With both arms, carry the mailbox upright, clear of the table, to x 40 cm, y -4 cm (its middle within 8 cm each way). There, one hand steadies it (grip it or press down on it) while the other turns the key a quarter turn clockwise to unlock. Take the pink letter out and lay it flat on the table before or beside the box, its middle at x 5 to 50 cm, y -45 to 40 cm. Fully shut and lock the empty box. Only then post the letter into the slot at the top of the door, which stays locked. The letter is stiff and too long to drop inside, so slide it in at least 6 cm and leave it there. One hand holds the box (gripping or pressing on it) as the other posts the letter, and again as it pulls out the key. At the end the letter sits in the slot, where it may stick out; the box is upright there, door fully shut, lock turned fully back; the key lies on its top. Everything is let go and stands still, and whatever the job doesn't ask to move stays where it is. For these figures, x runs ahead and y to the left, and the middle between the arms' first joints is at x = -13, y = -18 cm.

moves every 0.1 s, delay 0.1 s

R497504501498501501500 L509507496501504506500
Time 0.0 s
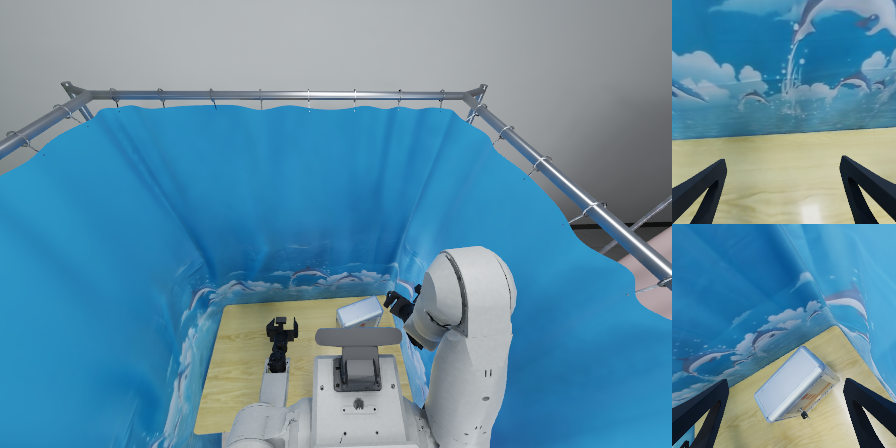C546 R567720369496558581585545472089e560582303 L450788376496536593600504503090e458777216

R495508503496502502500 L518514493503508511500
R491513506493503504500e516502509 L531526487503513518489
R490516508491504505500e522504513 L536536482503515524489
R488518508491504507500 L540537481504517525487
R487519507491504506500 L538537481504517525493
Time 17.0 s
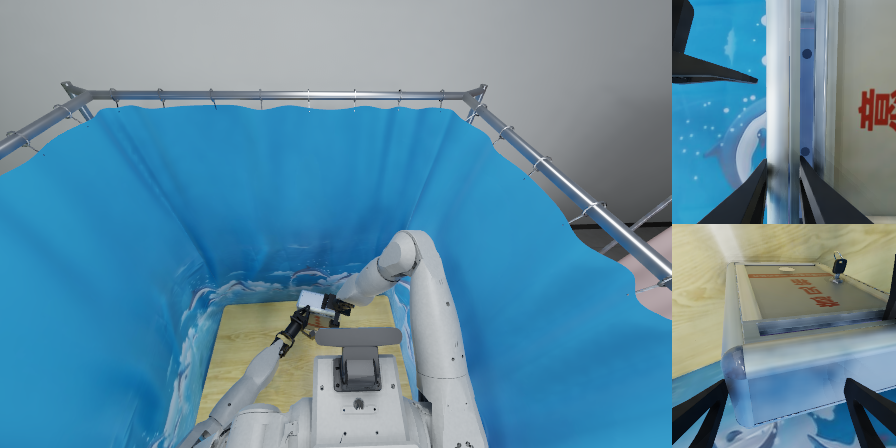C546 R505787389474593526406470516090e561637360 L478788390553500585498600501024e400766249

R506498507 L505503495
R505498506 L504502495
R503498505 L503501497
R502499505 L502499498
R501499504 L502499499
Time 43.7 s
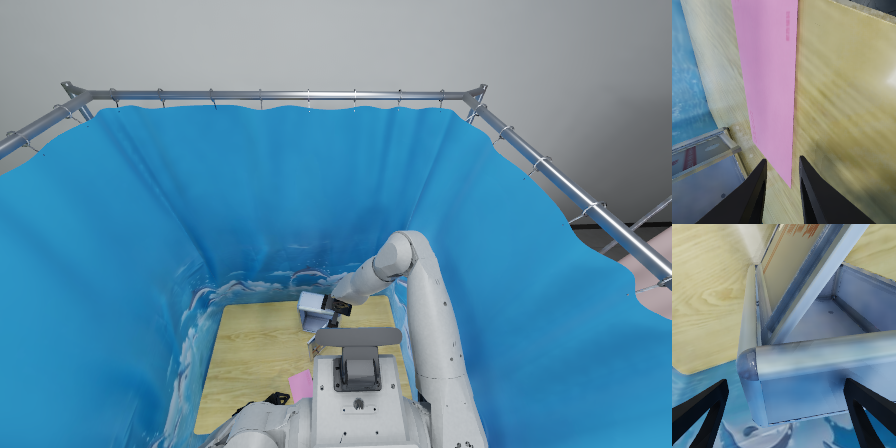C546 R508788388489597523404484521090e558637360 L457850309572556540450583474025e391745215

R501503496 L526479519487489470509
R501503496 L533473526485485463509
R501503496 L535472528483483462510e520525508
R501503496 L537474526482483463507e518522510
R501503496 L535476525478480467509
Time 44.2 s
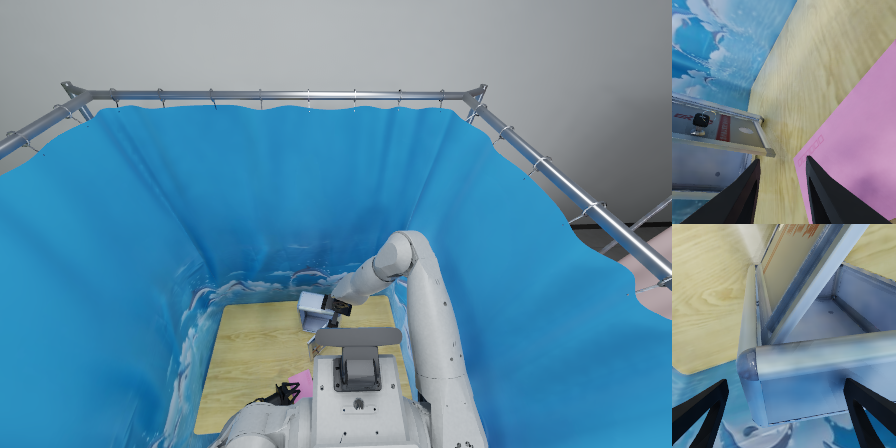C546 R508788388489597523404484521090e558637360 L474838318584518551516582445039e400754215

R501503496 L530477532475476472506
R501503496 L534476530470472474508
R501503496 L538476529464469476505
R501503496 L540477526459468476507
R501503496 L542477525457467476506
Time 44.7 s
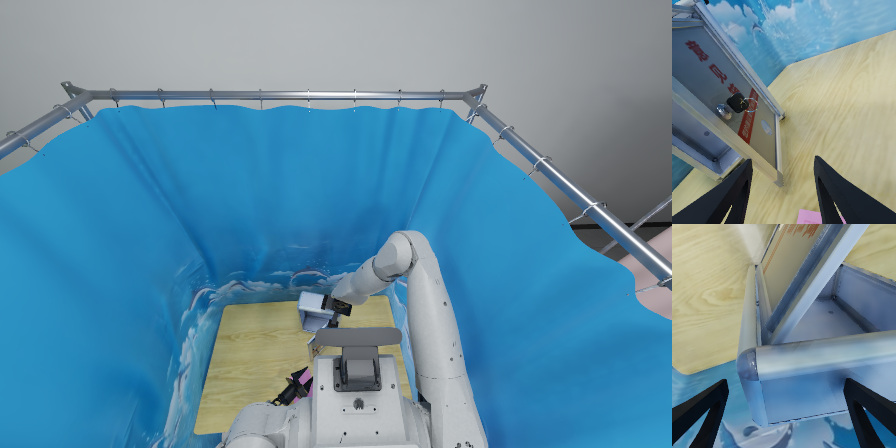C546 R508788388489597523404484521090e558637360 L485830334561520576567539436051e411760212

R501503496 L530478526466472480506
R501503496 L517481528474476484500
R501503496 L492487531488484492500e517512505
R501503496 L473495533498490498500e500508514
R501503496 L463500540501492502500
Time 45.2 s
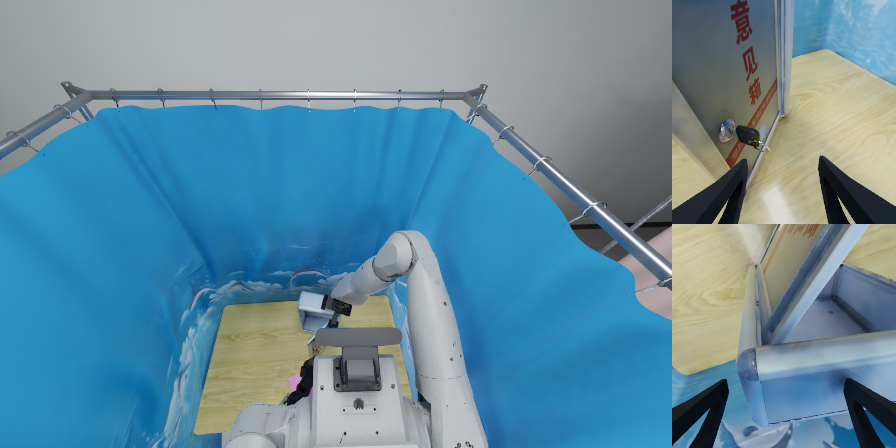C546 R508788388489597523404484521090e558637360 L489824346540538583590498457056e427766208

R501503496 L465500545501491502500
R501503496 L475499548501491500500
R501503496 L481498550501490500500
R501503496 L486497550501490500494
R501503496 L490496549501491500494
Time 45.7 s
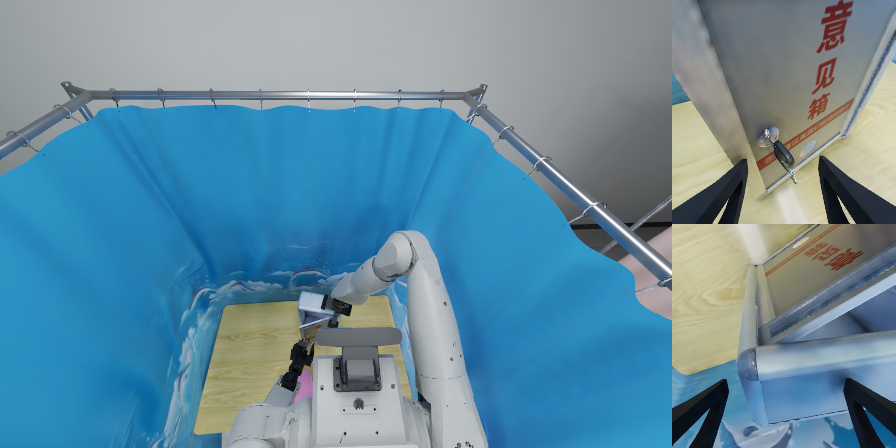C546 R508788388489597523404484521090e558637360 L476824368525538589596500472053e430773219

R501503496 L494497542501493500493
R501503496 L496497536501494500500
R501503496 L497498526500496500495
R501503496 L498498519
R501503496 L497498508500499500474
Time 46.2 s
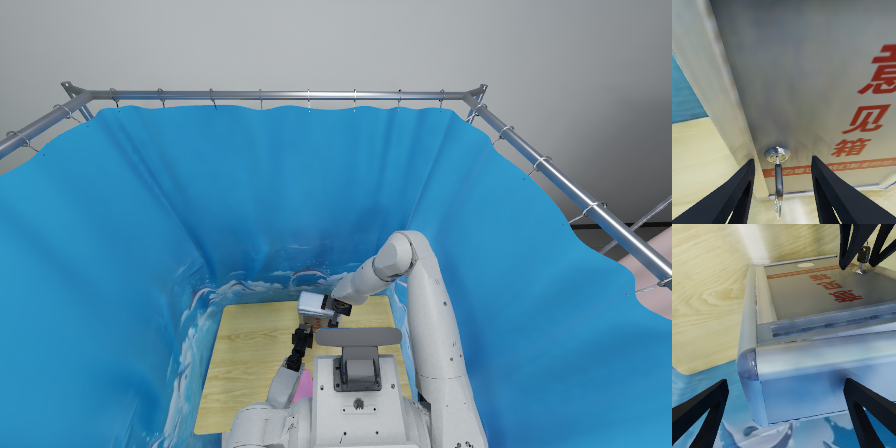C546 R508788388489597523404484521090e558637360 L475823384518537591598500480043e437779230

R501503496 L496499499500500500476
R501503496 L497500497500500500471
R501503496 L497500498500500500484
R501503496
R501503496
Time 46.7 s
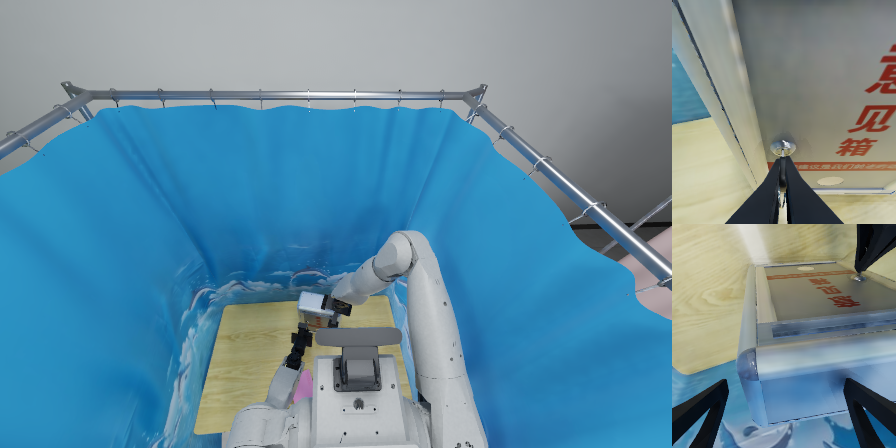C546 R508788388489597523404484521090e558637360 L474823384517538591598500481004e437780231

R501503496
R501503496 L500499501500500497497
R501503496 L501499503499500493497
R501503496 L501499504496500482497
R501503496 L501499504495500473497
R501503496 L501500503494499467497
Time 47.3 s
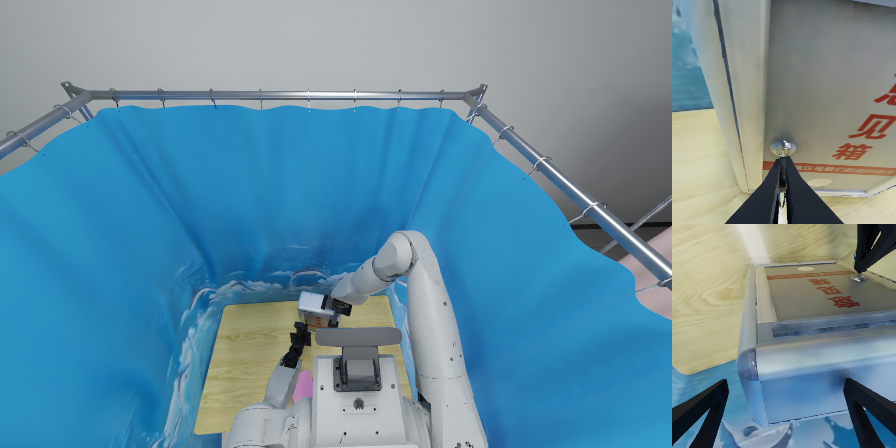C546 R508788389489597523404484521090e558637360 L474823384528537589595475481004e440780231

R501503496 L502501502492499464497e524505501
R501503496 L502500503492499465497
R501503496 L502500504493499466497
R501503496 L501500505493499467497
R501503496 L501500505493499468497
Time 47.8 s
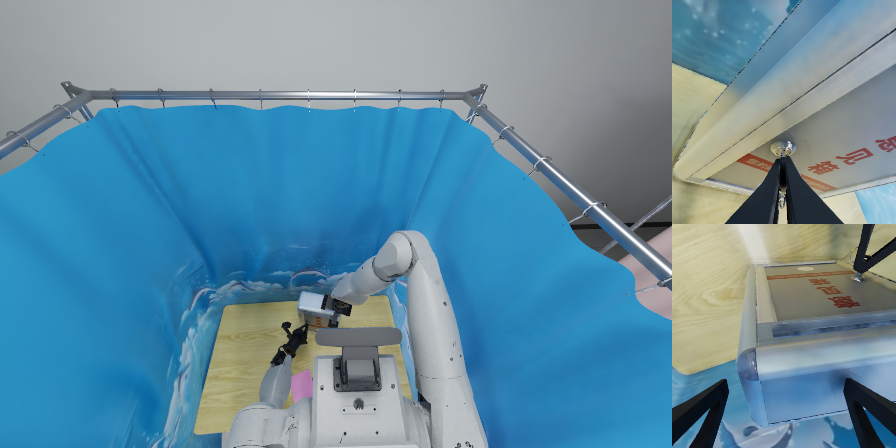C546 R508788389489597523404484521090e558637360 L474823384548522585559421488004e449782232

R501503496 L501499505493499468497
R501503496 L502499505493499466497
R501503496 L502499505492499464497
R501503496 L502499505492499462497
R501503496 L502499505493499464497
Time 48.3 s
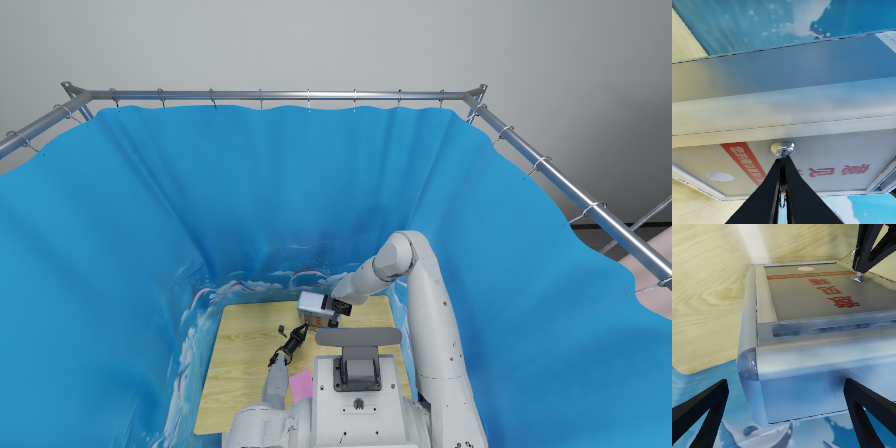C546 R508788389489597523404484521090e558637360 L474822384555499584498400500004e458784237

R501503496 L502499505493499467497
R501503496 L501500504495500477497e495502508
R501503496 L502500504497500484497e482501504
R500503495 L500501503498501494497
R500503495 L498501503
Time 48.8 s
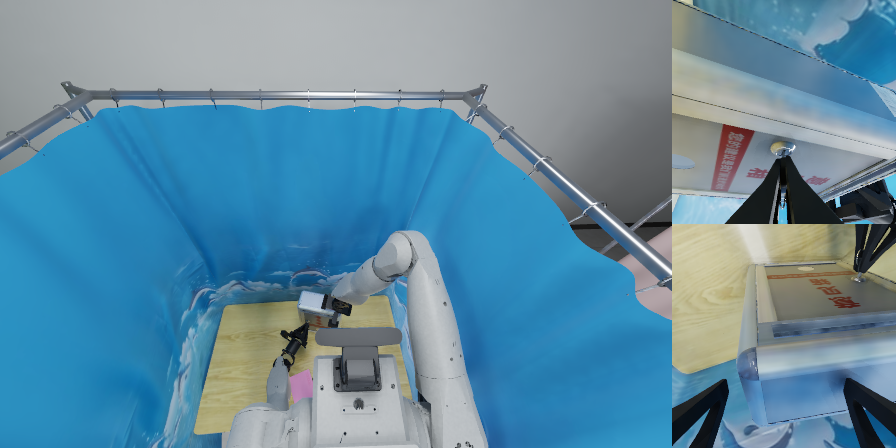C546 R508788389489597523404484521090e558637360 L474822385551484585460409507004e461785241

R500503495 L499501502
R500503495 L500501502
R500503495 L500501502
R500503495 L499501502
R500503495 L500501502
R500503494 L500501502
R500503495
R500503495
R500503494
R500503494
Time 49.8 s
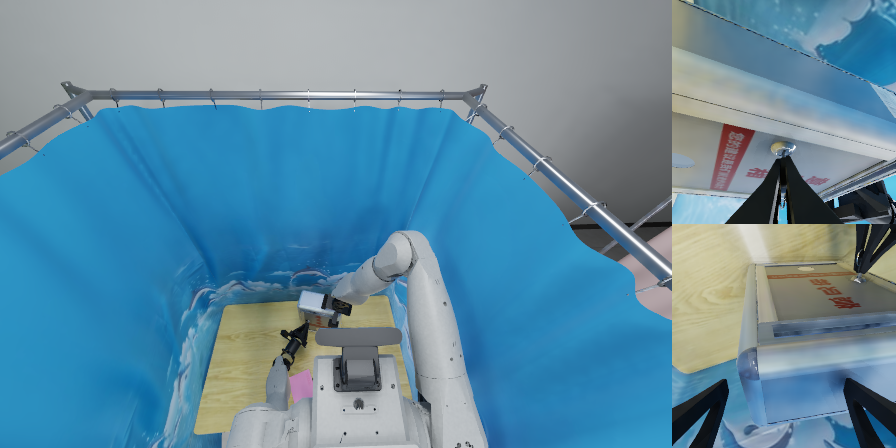C546 R508788389489597523404484521090e558637360 L474822385551484585460409507004e460785241

R500503494
R500503494 L500500500500500500519
R500503494 L500499500500500500519
R500503494 L500499500500501500514
R500503494 L501500497
R500503494 L501500497
R500503494 L500500498
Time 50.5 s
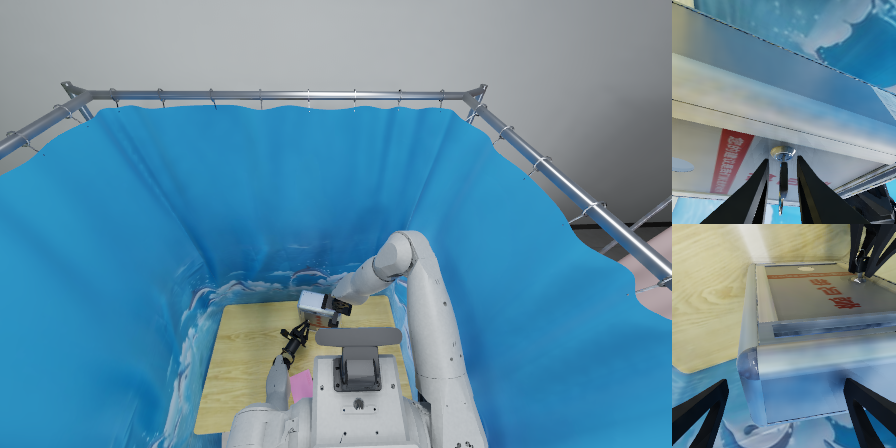C546 R508788389489597523404484521090e558637360 L474822386551485585461408507022e460785241

R500503494
R500503494 L496501493
R500503494 L492502486
R500503494 L492508462500496503500e480490464
R500503494 L493515441499492506500e481483444
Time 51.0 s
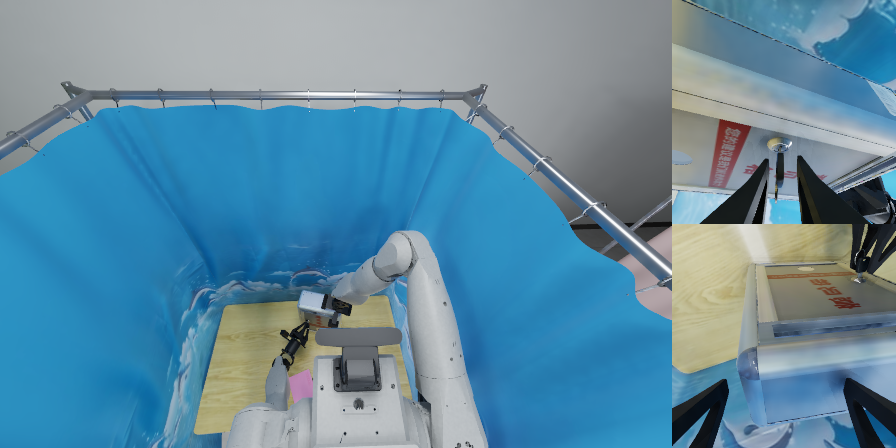C546 R508788389489597523404484521090e558637360 L473821382549483586461408504022e459783235

R500503494 L497522423498491508500e491477431
R500503494 L498524416497490509500e505472428
R500503494 L502522413498490509500e513468429
R500503494 L502519410498488509500e518464430
R500503494 L502521406498488510500e519460432
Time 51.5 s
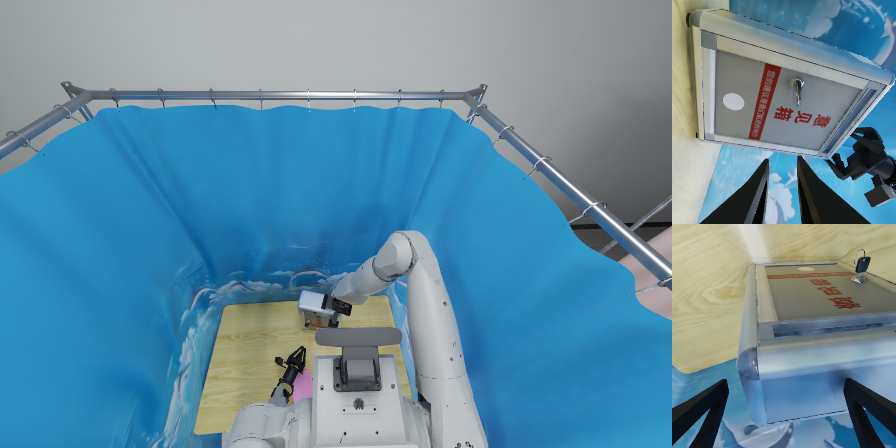C546 R508788389489597523404484521090e558637360 L471829351538490592472404501022e458774211

R500503494 L501521402498487510500e519457435
R500503494 L502522399498487510500e519455440
R500503494 L502522399497487510500e519455445
R500503494 L502522400497487510500e519457452
R500503494 L502522404497488510500e517461461
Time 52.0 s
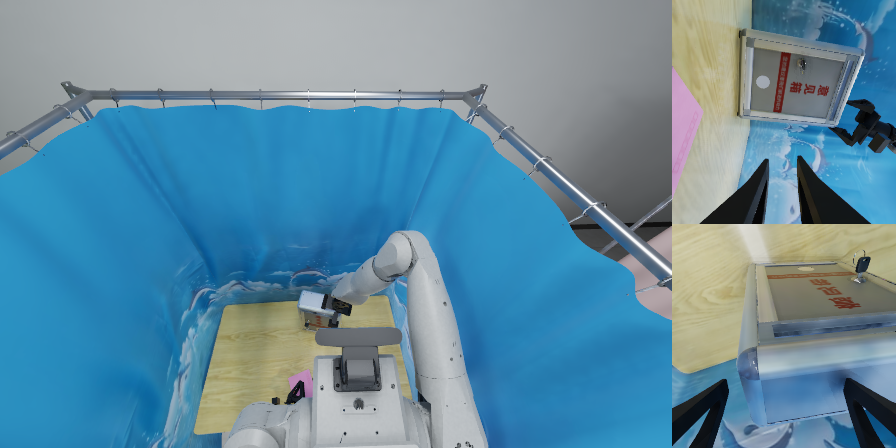C546 R508788389489597523404484521090e558637360 L471836314520494598486401497022e466759189

R500503494 L502522409496489509500e516466469
R500503494 L502519419497490508500
R500503494 L502514439498492506500
R500503494 L502512456498494505500
R500503494 L500505479500497503500e495495496
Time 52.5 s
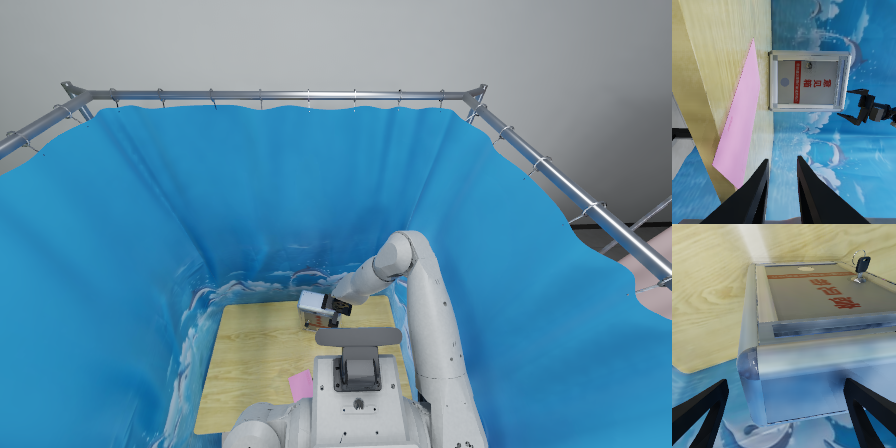C546 R508788389489597523404484521090e558637360 L473844277505499600499400499022e472746178

R500503494 L499502493e490499498
R500503494
R500503494 L497500501
R500503494
R500503494
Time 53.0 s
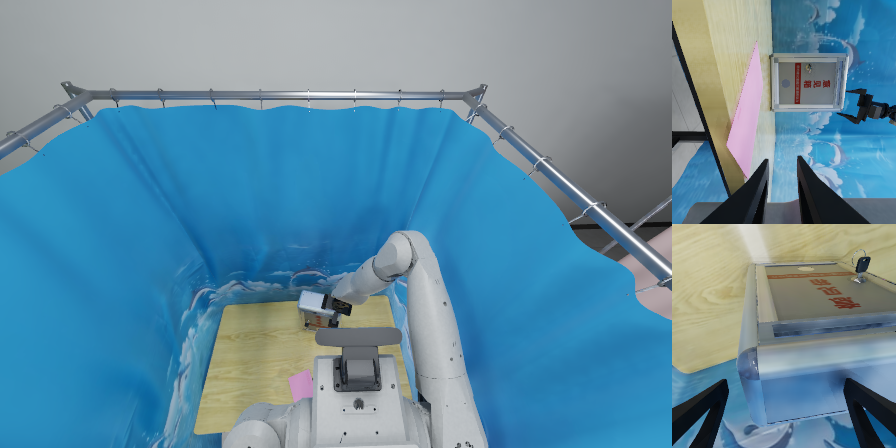C546 R508788389489597523404484521089e558637360 L473845275504499600500400499022e472747179

R500503494
R500503494
R500503494
R500503494
R500503494
R500503494
R500503494
R500503494
R500503494
R500503494
R500503494
R500503494
R500503494
R500503494
R500503494
R500503494
R500503494
R500503494
R500503494
R500503494
R500503494
R500503494
R500503494
R500503494
R500503494
R500503494
R500503494
R500503494
R500503494
R500503494
R500503494
R500503494
R500503494
R500503494
R500503494
R500503494
R500503494
R500503494
R500503494
R500503494
R500503494
R500503494
R500503494
R500503494
R500503494
R500503494
R500503494
R500503494
R500503494
R500503494
R500503494
R500503494
R500503494
R500503494
R500503494
R500503494
R500503494
R500503494
R500503494
R500503494
R500503494 L498516501
R500503494 L497531503
R500503494 L497534510
R500503494 L498526516e488525522
R500503494 L500513522e486517515
R500503494 L501505526
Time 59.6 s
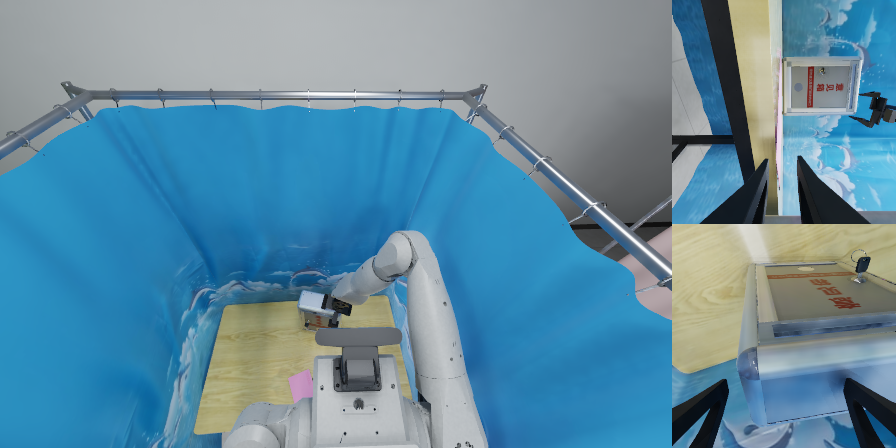C546 R508788389489597523404484521089e558637360 L472857280504500600500400500022e470755185

R500503494 L500499518500500500478
R500503494 L501499506500500499478
R500503494 L501500498500500499492
R500503494 L501501497
R500503494 L501501498
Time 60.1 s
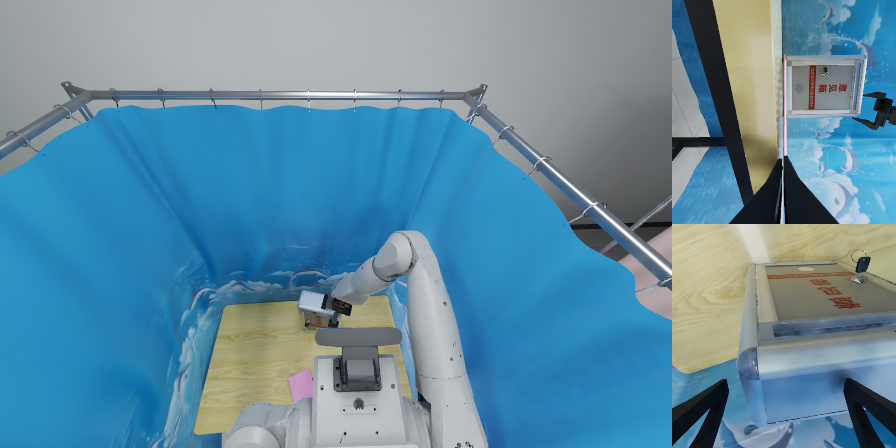C546 R508788389489597523404484521089e558637360 L472857285504499600501400499001e468757187

R500503494
R500503494 L501492499
R500503494 L501484499
R500503494 L500471504
R500503494 L500464510e485479480
R500503494 L501474507e486486487
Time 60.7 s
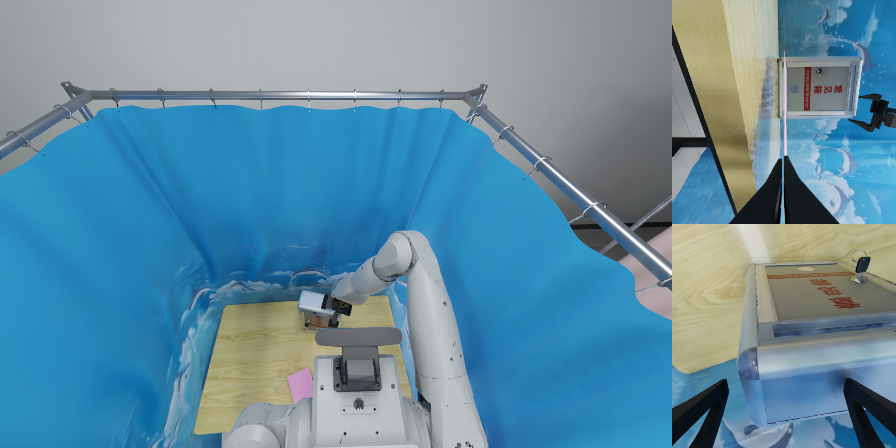C546 R508788389489597523404484521089e558637360 L472847287503499600500400499002e467753183

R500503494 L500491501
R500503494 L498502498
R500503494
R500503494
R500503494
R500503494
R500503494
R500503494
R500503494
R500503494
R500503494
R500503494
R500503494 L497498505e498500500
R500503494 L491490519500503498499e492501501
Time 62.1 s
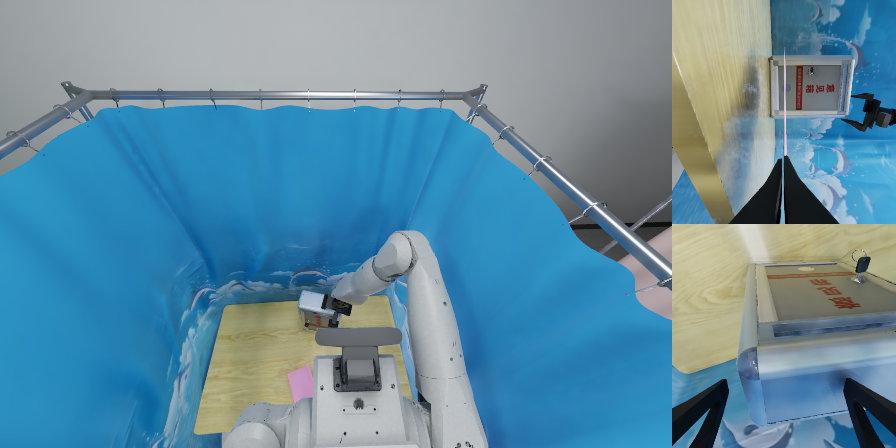C546 R508788389489597523404484521089e558637360 L472845287504500600500400500001e462750181

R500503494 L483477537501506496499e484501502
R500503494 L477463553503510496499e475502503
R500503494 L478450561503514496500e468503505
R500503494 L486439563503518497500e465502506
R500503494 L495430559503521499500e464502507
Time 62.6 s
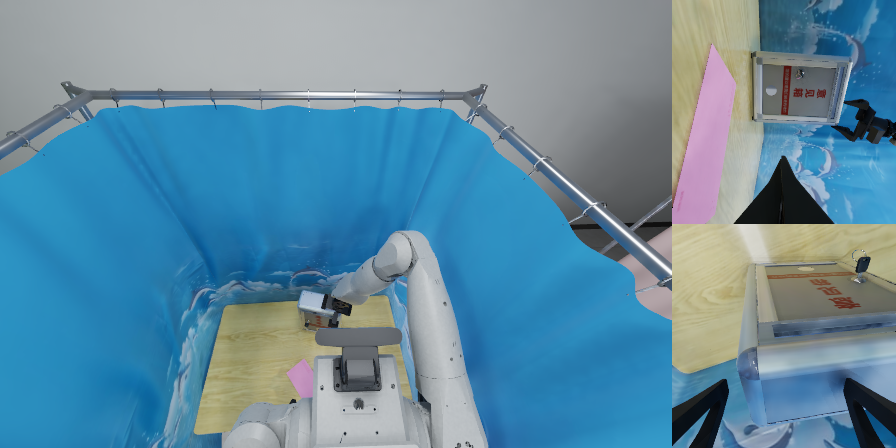C546 R508788389489597523404484521089e558637360 L463827312524499597492400501000e453751182

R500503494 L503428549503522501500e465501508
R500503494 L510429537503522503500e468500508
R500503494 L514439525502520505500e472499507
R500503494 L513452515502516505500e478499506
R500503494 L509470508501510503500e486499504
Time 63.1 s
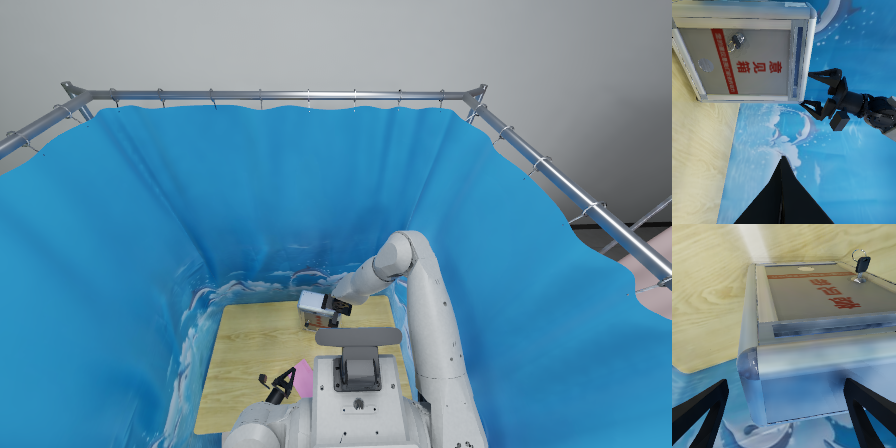C546 R508788389489597523404484521089e558637360 L467796329556499583499400500000e439751185

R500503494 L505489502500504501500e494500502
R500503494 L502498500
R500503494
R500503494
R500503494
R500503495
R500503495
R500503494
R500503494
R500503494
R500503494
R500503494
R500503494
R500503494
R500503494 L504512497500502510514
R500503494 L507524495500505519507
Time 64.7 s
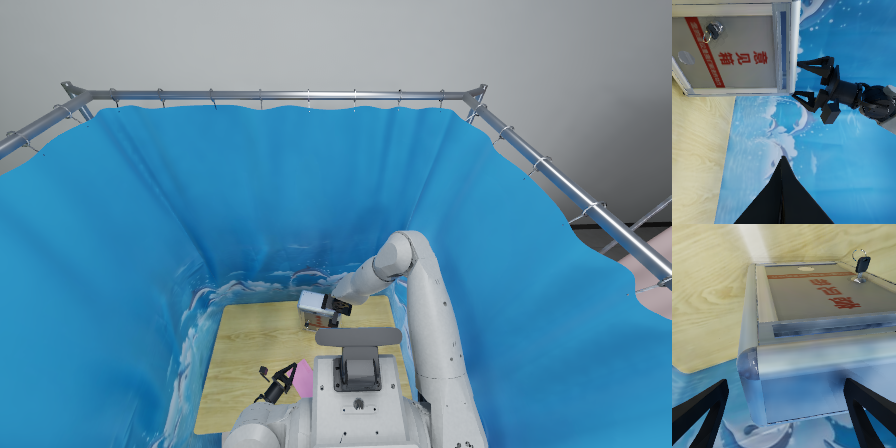C546 R508788389489597523404484521089e558637360 L468794330559502580505400500003e435751186

R500503494 L509538493500508532511
R500503494 L509547492500510540505
R500503494 L510549491500511542512
R500503494 L511546493501511540509e486503510
R500503494 L511546494501511541514e489507513
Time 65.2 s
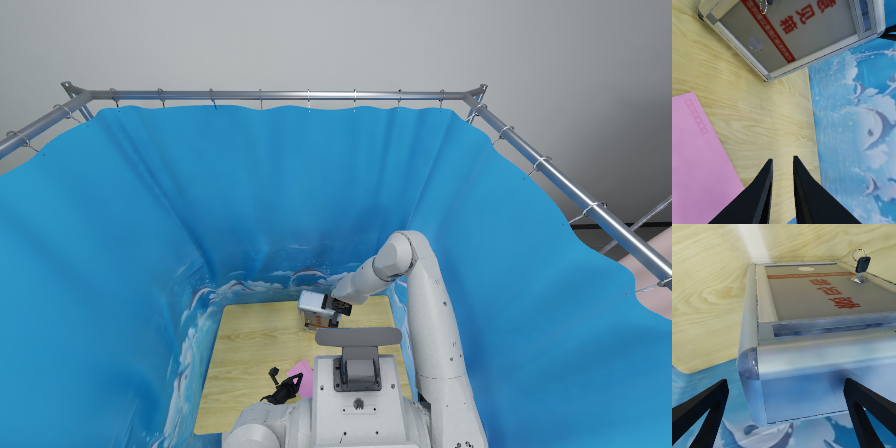C546 R508788389489597523404484521089e558637360 L474820324555547569567426496020e427751189

R500503494 L511546495501511541510
R500503494 L512545495501511540513
R500503494 L508547496501511541509
R500503494 L507538498500509533509
R500503494 L506529501501506525506e501517521
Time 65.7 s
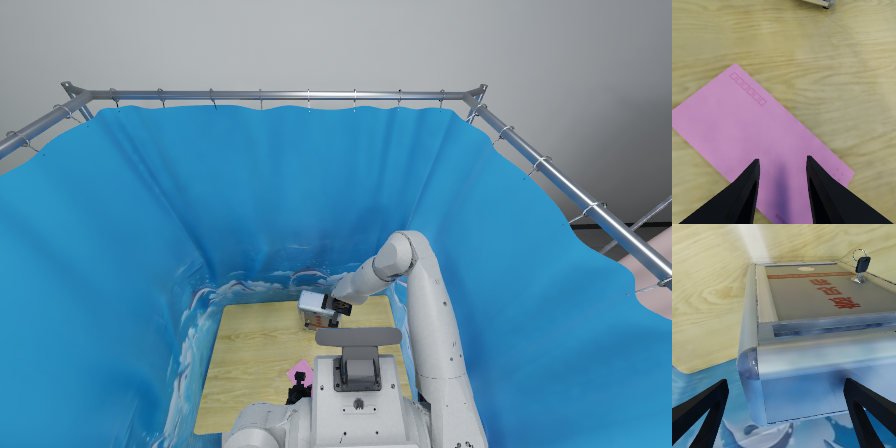C546 R508788389489597523404484521089e558637360 L480845318522578559597488479039e425757196

R500503494 L500526505501502513500e500514518
R500503494 L501528505501502503500
R500503494 L495522506
R500503494 L497517503
R500503494 L500507501
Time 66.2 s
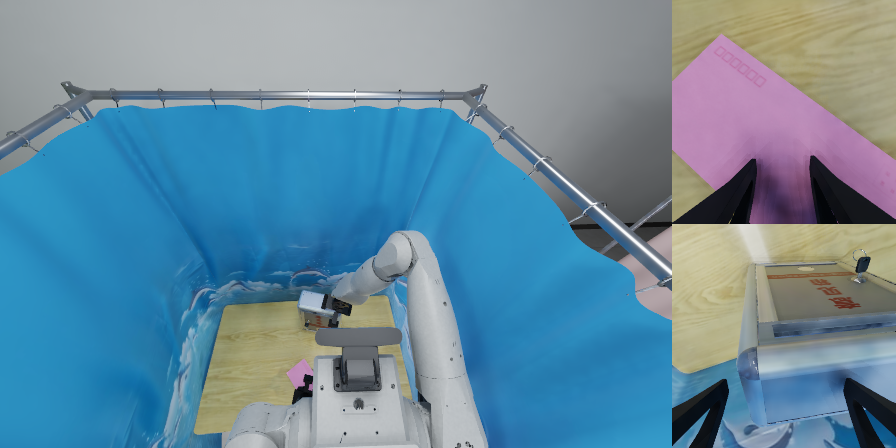C546 R508788389489597523404484521089e558637360 L479856320514579560597500477042e425761203

R500503494 L500503496500502500500
R500503494 L495503484499506500500e478490501
R500503494 L491503474499510500500
R500503494 L484503468499513501500
R500503494 L482504466499513501500
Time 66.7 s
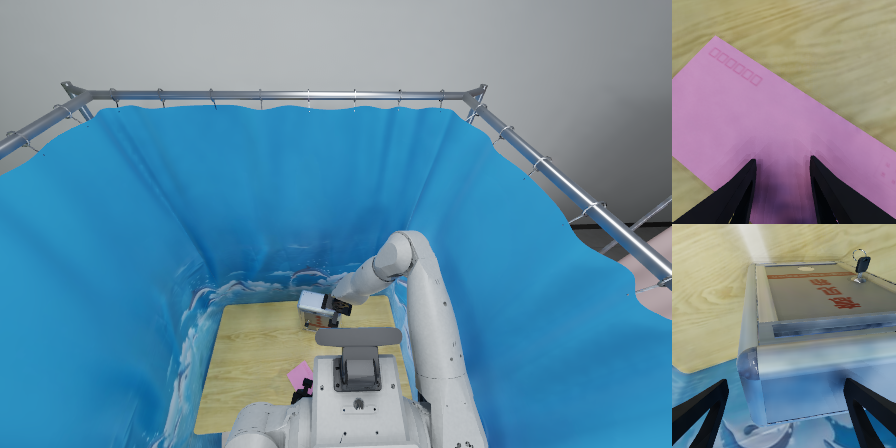C546 R508788389489597523404484521089e558637360 L477856314521578559594500466042e416757203

R500503494 L484504466499512501500
R500503495 L485505467499511501500
R500503494 L490504476498507501500e470483510
R500503494 L494502485498504501500e477490512
R500503494 L497493492498502501500
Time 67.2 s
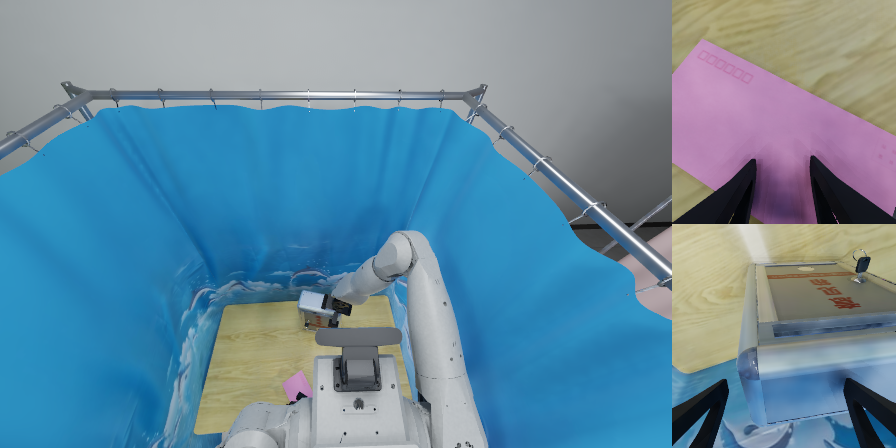C546 R508788389489597523404484521089e558637360 L473856302530578555588500452042e402747204

R500503494 L496484498
R500503494 L500468498e479482504
R500503494 L501458500e472477508
R500503494 L498472502
R500503494 L499491500
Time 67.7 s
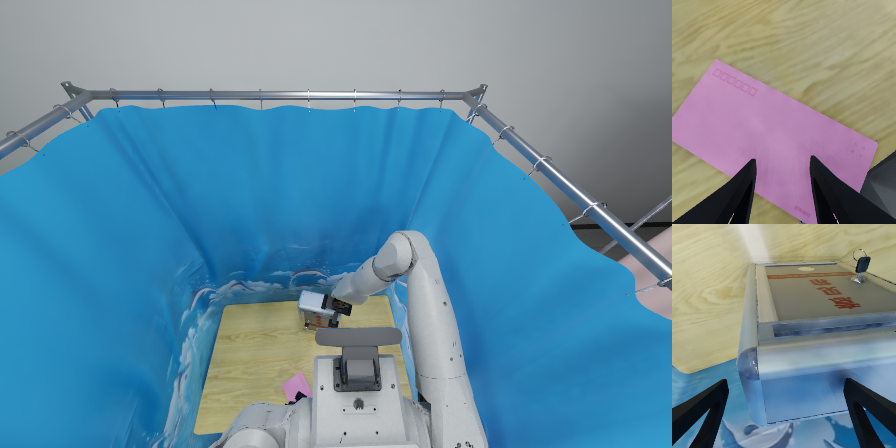C546 R508788389489597523404484521089e558637360 L473843301530578554588500452042e394742207

R500503494
R500503494
R500503494
R500503494
R500503494
R500503494
R500503494
R500503494
R500503494
R500503494
R500503494
R500503494 L501497495502495491500
R500503494 L502496490503489483500
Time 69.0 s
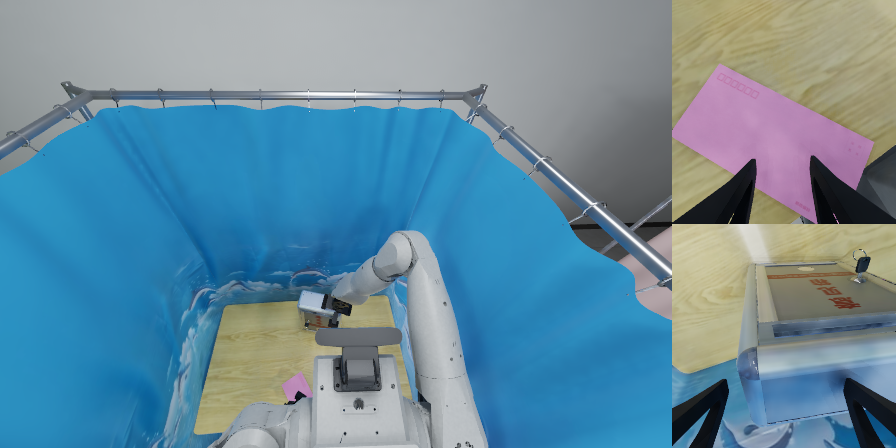C546 R508788389489597523404484521089e558637360 L473842302532576557589497454042e393740206

R500503494 L502499478504482473496e499486487
R500503494 L504500471505478466500e502488486
R500503494 L502500470506475462494
R500503494 L498502471507473461500
R500503494 L500504470507472461500e525510483
